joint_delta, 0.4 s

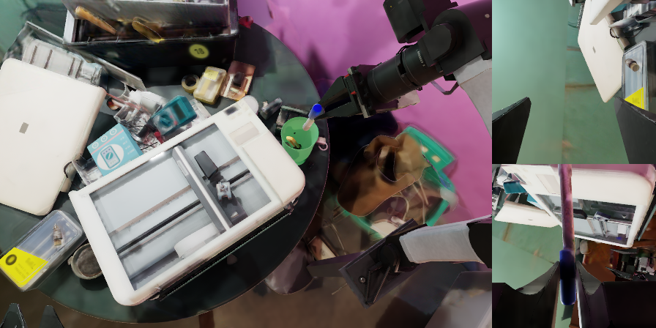R joints -12 88 98 -88 -30 93, 303 -248 286, 29 45 -84, -95 25 -19, 15. L joints 39 51 20 6 73 112, 284 330 191, 80 -59 -12, -12 4 -99, 86. Camera 150 7 764, 28 -18 -94, -53 -85 1

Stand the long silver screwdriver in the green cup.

R504500367592512535485 L500500500500500500501
